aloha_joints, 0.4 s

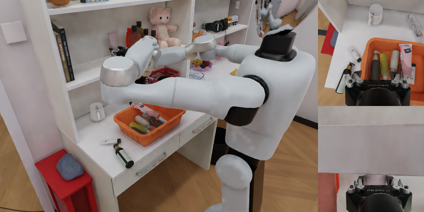R joints 19 88 -76 35 -80 -13 -41, 937 -118 407, 99 -17 0, 17 99 -1, 55. L joints -32 -52 68 -97 -166 23 -77, 548 98 267, 33 -2 -94, 5 -100 3, 75. Camera -159 778 835, 54 -66 -53, -78 -63 0
[-0.553, -0.905, 1.179, -1.698, -2.897, 0.405, -1.343, 0.74, 0.334, 1.531, -1.330, 0.607, -1.405, -0.223, -0.708, 0.55]

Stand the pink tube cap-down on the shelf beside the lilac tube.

[-0.553, -0.905, 1.179, -1.698, -2.897, 0.405, -1.343, 0.73, 0.335, 1.530, -1.334, 0.611, -1.406, -0.216, -0.711, 0.70]
